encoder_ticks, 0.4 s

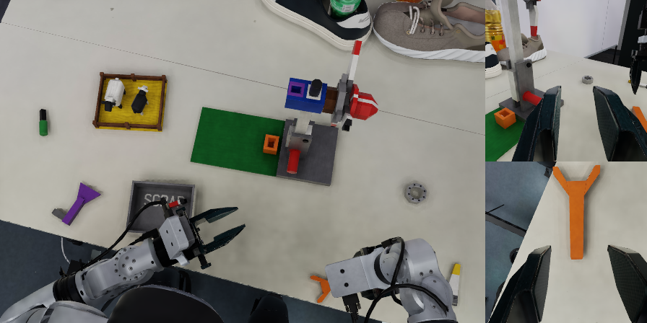R joints -22 -91 27 -11 10 -13 79, 194 -232 74, -12 18 -98, 87 49 -1, 45. L joints 5 42 -33 -43 -27 3 -3, 217 -8 153, 63 -77 9, -77 -63 2, 26. Camera 79 -60 947, 28 8 -96, 27 -96 0
1793,1013,2351,1921,2160,1896,2952,45,2105,2525,1673,1559,1737,2080,2012,26

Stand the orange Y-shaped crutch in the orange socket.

1808,1098,2406,1930,2051,1922,2896,45,2104,2526,1673,1559,1737,2080,2012,26
